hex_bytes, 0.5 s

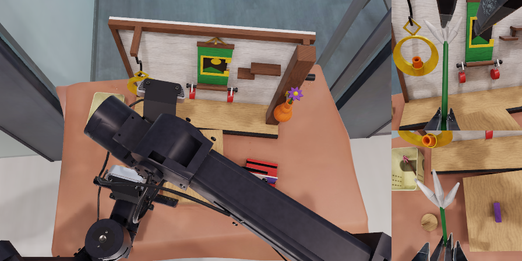R -79 556 202, -12 88 46, 98 19 -10, 22. L -100 637 191, 27 5 96, 96 0 -27, 4. Camera 813, -1 93 37, 100 1 0

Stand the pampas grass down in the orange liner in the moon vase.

8017FE7FC800800800BF385883F7EF80D874809FFF
